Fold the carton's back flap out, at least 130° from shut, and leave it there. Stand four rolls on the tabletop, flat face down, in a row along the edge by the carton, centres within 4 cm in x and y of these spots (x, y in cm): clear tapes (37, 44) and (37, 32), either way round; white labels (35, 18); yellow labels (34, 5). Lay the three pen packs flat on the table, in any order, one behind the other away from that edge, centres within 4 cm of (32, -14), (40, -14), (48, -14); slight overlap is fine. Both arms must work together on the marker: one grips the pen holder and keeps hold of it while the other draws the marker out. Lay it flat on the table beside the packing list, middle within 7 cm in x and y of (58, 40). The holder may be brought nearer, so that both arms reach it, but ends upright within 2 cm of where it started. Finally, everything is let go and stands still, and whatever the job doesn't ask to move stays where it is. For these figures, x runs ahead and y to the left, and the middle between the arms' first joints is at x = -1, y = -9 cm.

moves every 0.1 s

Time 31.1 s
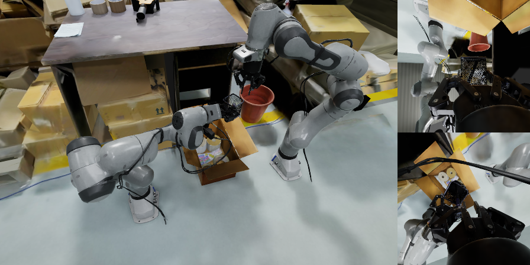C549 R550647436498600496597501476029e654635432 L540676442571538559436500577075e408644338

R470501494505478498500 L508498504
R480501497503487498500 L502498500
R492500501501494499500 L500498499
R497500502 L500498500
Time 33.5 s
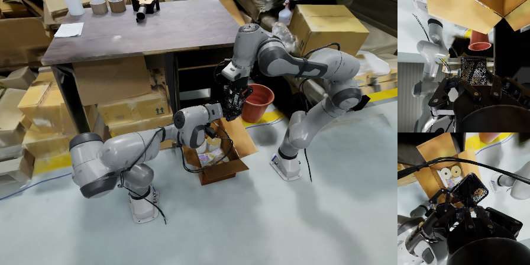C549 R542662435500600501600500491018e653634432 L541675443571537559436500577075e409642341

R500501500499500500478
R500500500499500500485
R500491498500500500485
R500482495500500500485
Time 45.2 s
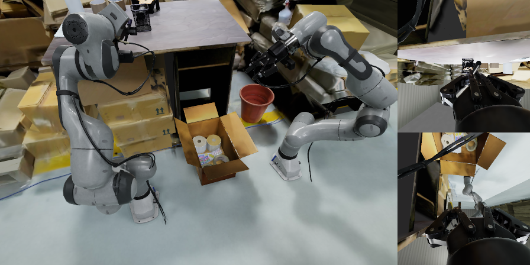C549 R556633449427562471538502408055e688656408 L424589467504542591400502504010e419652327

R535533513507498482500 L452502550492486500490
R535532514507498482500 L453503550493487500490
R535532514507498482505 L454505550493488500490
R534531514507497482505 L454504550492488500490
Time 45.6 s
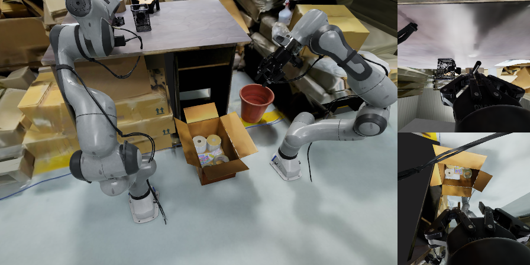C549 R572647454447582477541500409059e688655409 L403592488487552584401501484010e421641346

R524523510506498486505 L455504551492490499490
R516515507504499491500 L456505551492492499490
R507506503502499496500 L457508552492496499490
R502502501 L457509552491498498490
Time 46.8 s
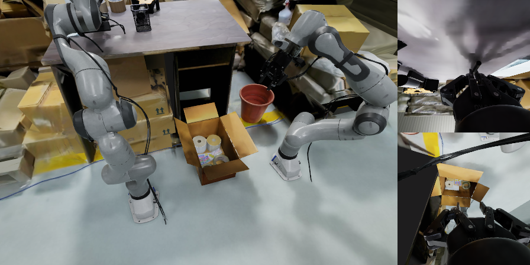C549 R577653456458588480543500410061e687655409 L373605521480570569404500473014e412633384

L501499502500501500520
L502500502500500499511
L503491500502500500500
L503480497
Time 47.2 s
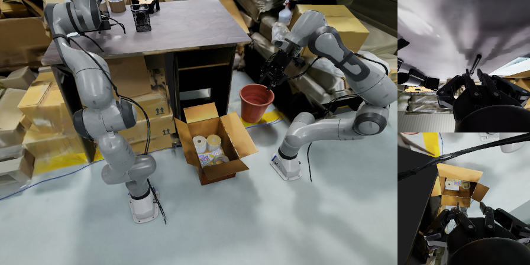C549 R577653456458588480543500410061e687655409 L374603521481569570404500473030e412633383

L515473481505500501500
L527473468507500502500
L536480457508500503500
L535489457507499502500
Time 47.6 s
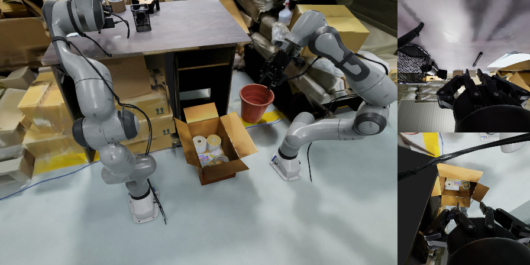C549 R577653456458588480543500410061e687655409 L386592507479561577404500474030e416634371

L524495474505500501500
L515497484503500501500
L504499495
L502501499
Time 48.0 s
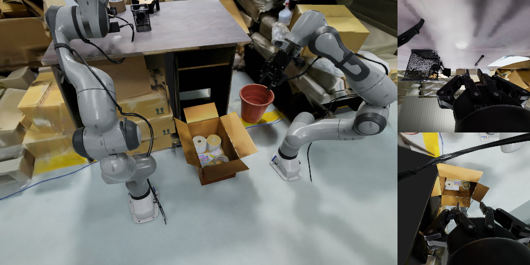C549 R577653456458588480543500410061e687655409 L391590501479558579404500474030e419635362

hold
hold
hold
hold
L504499490
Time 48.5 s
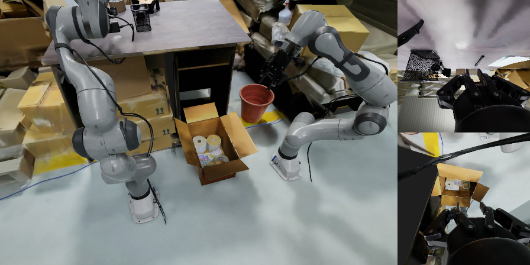C549 R577653456458588480543500410061e687655409 L392590501479558579404500474030e420635360

L509499481
L517499461501500501500
L521499450502500501500
L525499440503500501500
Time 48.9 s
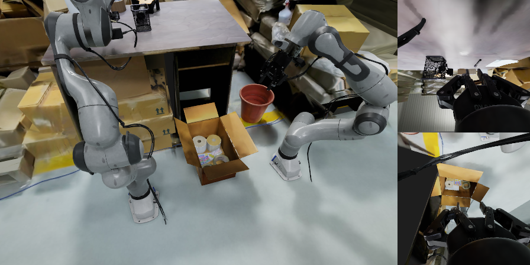C549 R577653456458588480543500410061e687655409 L399589483478555580404500474030e423640348

L526499439
L528501440502500500500
L528502441501501501500
L533512444499506504500
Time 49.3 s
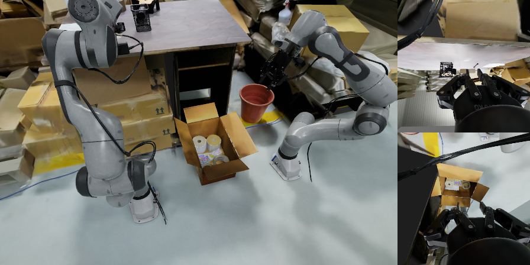C549 R578653456458588480543500410061e687655409 L411589457478553582403498475030e427650330

L537519448496509506500
L540532460492515509500
L543540469489519512500
L542549483486522513500
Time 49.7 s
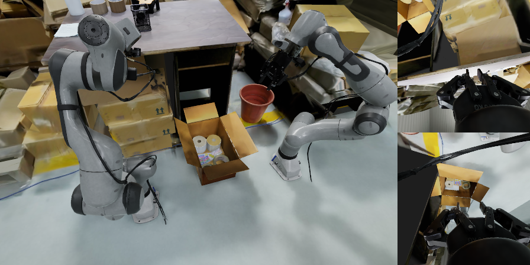C549 R578653456458588480543500410061e687655409 L429603440489561579402481501030e422659319

L541553489485524515500
L540555495484524516500
L540554495485524516500
L540554495485524516500
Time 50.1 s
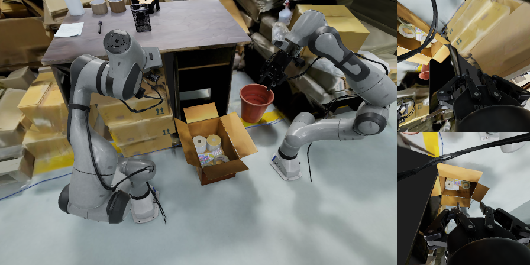C549 R578653456458588480543500410061e687655409 L444624438497574567414464537030e413661317

L540554496484525515500
L540553497484525515505
L540553496485525514505
L540553496487526513500
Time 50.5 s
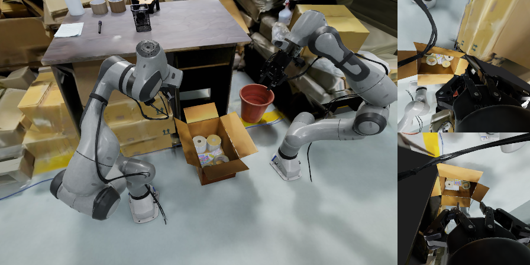C549 R578653456458588480543500410061e687655409 L463651435500589546451460577035e405655323

L539554496488527513500
L539553498489527511500
L541554499489527510500
L540554500490528509500
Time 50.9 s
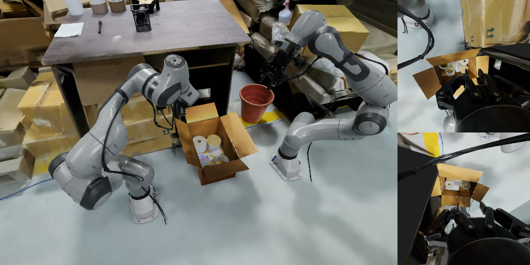C549 R578653456458588480543500410061e687655409 L480675434499595530494470595035e401648332

L540554499490528508500
L540553499491529506500
L540553500492530505500
L540555501492530503500
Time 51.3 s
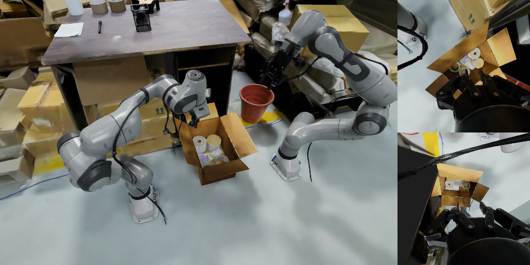C549 R578653456458588480543500410061e687655409 L497698433500598518540484590035e403640346

L541555500492530502500
L540554501492530502500
L540553501492531503500
L537556502493531503500
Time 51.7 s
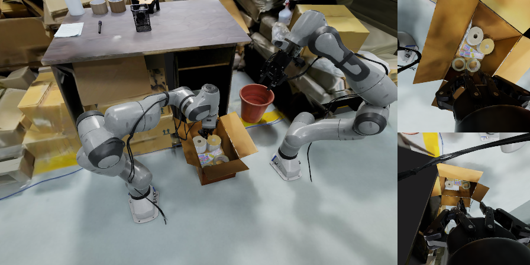C549 R578653456458588480543500410061e687655409 L513722432501600506578496563035e413635364

L533557503494531502500
L524561502496531501500
L517563502497531501500
L510565502499529500500
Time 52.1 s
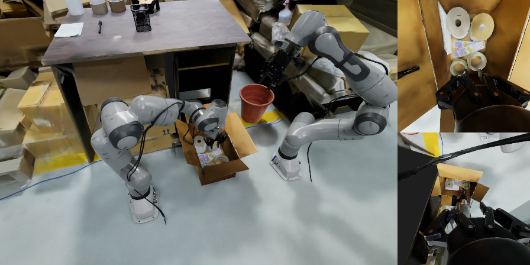C549 R578653456458588480543500410061e687655409 L522749433499600500598501519035e426634381

L507564502500528499500
L503558503500520499500
L502552502500512500500
L503536503500506500500
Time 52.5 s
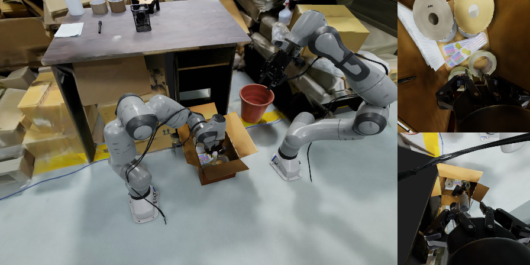C549 R578653456458588480543500410061e687655409 L523773433499600500600500493035e436638393

L502524502
L500509502
L500502501
hold
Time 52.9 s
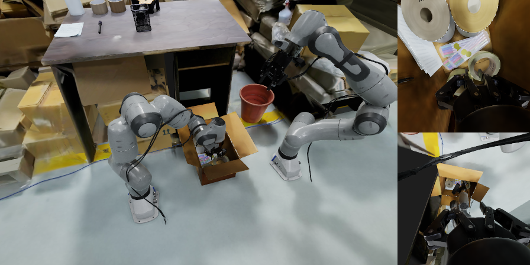C549 R578653456458588480543500410061e687655409 L523777433500600500600500492035e439640397

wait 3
L500507501
L499514502
L500524501
L501527501
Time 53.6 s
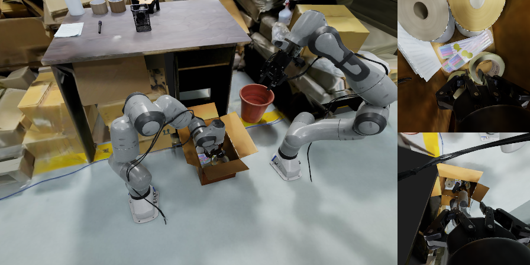C549 R578653456458588480543500410062e687655409 L523784433500600500600500492035e442641400

L501522500
L501516501
L501507501501500500465
L502502501500500500465
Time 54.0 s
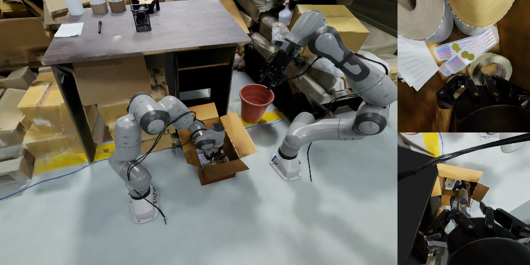C549 R578653456458588480543500410062e687655409 L523789433500600500600500492027e445644403

L502500500500500500469
L500500500500500500478
L500501500500500500480
L500501500500500500480
L500501500500500500480
hold
L499490501
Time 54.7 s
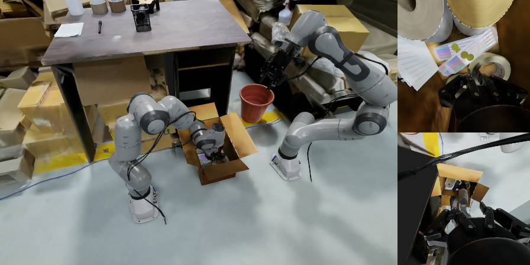C549 R578653456458588480543500410062e687655409 L523789433500600500600500492021e444643402

L497479502
L495458504500499500490
L493446505500497500490
L493439504499491500490
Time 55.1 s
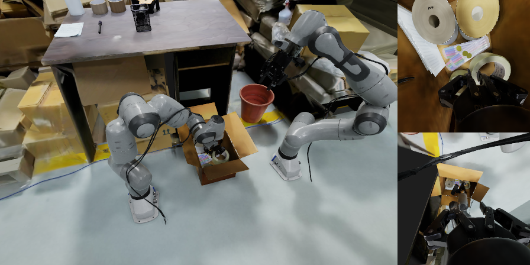C549 R578653456458588480543500410062e687655409 L522775435500600501600500495021e437639395

L494438503499485500490
L496434502500478500490
L497430501500473500490
L494429500500471500490
